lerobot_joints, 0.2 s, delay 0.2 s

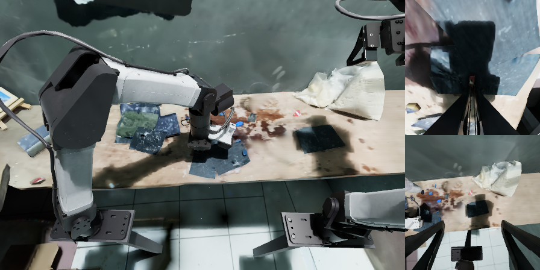R joints -13 76 99 -84 -6 -11, 274 -359 320, 49 -1 -87, -2 -100 0, 98. L joints -50 119 83 -56 0 44, 241 21 20, -1 2 -100, -100 8 1, 8. Camera -90 -9 559, 58 4 -81, 2 -100 -3
{"right_j1.pos": -13.3, "right_j2.pos": 76.3, "right_j3.pos": 99.2, "right_j4.pos": -83.9, "right_j5.pos": -5.8, "right_j6.pos": -10.7, "right_grip.pos": 100, "left_j1.pos": -50.3, "left_j2.pos": 118.8, "left_j3.pos": 83.3, "left_j4.pos": -55.7, "left_j5.pos": -0.1, "left_j6.pos": 44.4, "left_grip.pos": 9}

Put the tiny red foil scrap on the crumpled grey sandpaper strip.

{"right_j1.pos": -13.3, "right_j2.pos": 76.3, "right_j3.pos": 99.2, "right_j4.pos": -83.9, "right_j5.pos": -5.8, "right_j6.pos": -10.7, "right_grip.pos": 100, "left_j1.pos": -50.4, "left_j2.pos": 118.8, "left_j3.pos": 83.2, "left_j4.pos": -55.4, "left_j5.pos": -0.1, "left_j6.pos": 44.5, "left_grip.pos": 6}
